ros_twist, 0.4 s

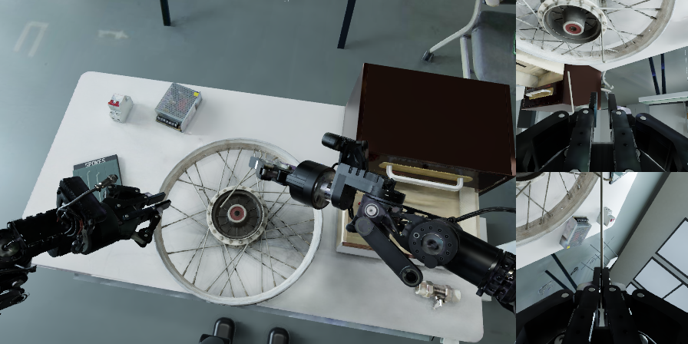R 430 49 292, 37 78 -51, -33 62 71, 3. L 323 215 277, 60 -49 -63, 63 78 -1, 16. Camera 155 -5 950, 36 7 -93, 18 -98 0

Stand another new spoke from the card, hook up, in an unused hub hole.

right_twist: {linear: {x: 0.007, y: 0.034, z: -0.018}, angular: {x: -0.11, y: -0.21, z: 0.26}}
right_gripper: {position: 0.000}
left_twist: {linear: {x: -0.001, y: 0.108, z: -0.048}, angular: {x: 0.06, y: 0.09, z: 0.31}}
left_gripper: {position: 0.016}
